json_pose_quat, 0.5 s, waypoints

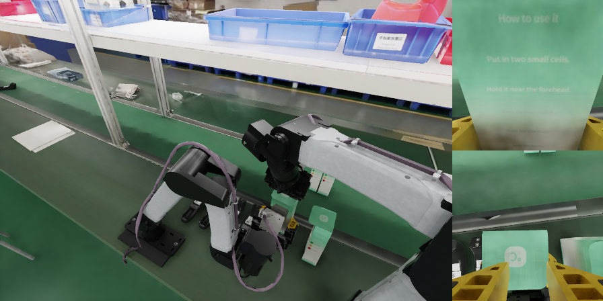R 198 -61 209, 53 -9 -85, -11 -99 4, 27. L 203 -51 77, 99 -10 -3, -10 -100 0, 65. Camera -233 -110 636, 69 39 -61, 49 -87 0
{"right": {"position": [0.198, -0.061, 0.209], "rotation": [0.033, 0.959, -0.048, 0.276], "gripper": 0.027}, "left": {"position": [0.203, -0.051, 0.077], "rotation": [0.035, 0.717, -0.034, 0.695], "gripper": 0.065}}

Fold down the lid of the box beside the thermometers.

{"right": {"position": [0.180, -0.127, 0.256], "rotation": [-0.041, 0.951, 0.000, 0.307], "gripper": 0.060}, "left": {"position": [0.203, -0.052, 0.077], "rotation": [0.035, 0.718, -0.033, 0.694], "gripper": 0.086}}
